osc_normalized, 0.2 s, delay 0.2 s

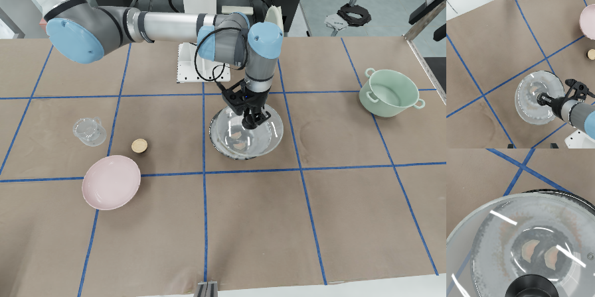R 471 165 193, 4 4 -100, -85 -52 -6, 45. L 607 324 636, -12 -20 -97, -49 -84 24, 40. Camera 857 24 807, -41 6 -91, 6 100 3

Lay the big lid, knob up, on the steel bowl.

[-0.001, 0.002, 0.003, -0.003, 0.001, -0.004, 0.89, 0.000, 0.000, 0.000, 0.000, 0.000, 0.000, 0.08]
